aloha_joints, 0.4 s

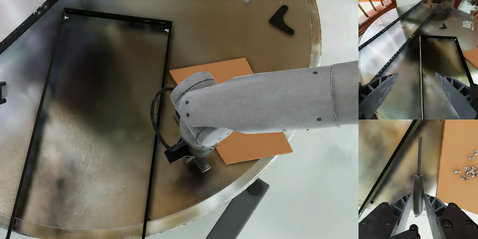R joints -9 -56 -28 -103 142 32 -54, 325 -86 59, 1 0 -100, 38 -92 1, 20. L joints 69 -16 -60 -110 -91 52 20, 460 297 217, 54 -16 -82, -26 -97 1, 83. Camera 91 -14 874, 36 -5 -93, -14 -99 0
[1.197, -0.274, -1.046, -1.926, -1.587, 0.900, 0.350, 1.00, -0.164, -0.973, -0.485, -1.799, 2.481, 0.552, -0.947, 0.24]

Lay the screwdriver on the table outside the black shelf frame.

[1.197, -0.274, -1.046, -1.926, -1.587, 0.900, 0.350, 1.00, -0.231, -1.006, -0.493, -1.769, 2.469, 0.474, -0.946, 0.00]
